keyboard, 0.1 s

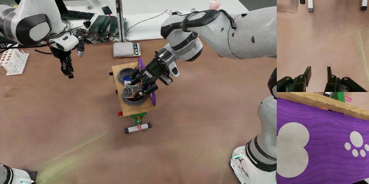R -30 595 468, -71 44 -55, 61 0 -79, 51. L -308 575 565, -2 100 0, 24 1 -97, 36. Camera 857, 0 79 62, 100 0 0

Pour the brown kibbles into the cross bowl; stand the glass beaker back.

R> x40 L> x1
